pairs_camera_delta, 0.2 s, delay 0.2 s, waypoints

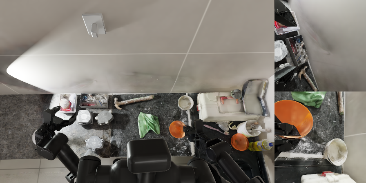R 337 252 1347, -20 -20 96, 98 -14 17, 6. L -417 108 1187, 29 -50 82, 93 35 -12, 103. Camera 1434, -1 -36 -93

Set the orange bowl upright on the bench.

R: position x=+24 y=+7 z=+25 rotation rx=-1.8 ry=-6.9 rz=+3.6 grip=-6
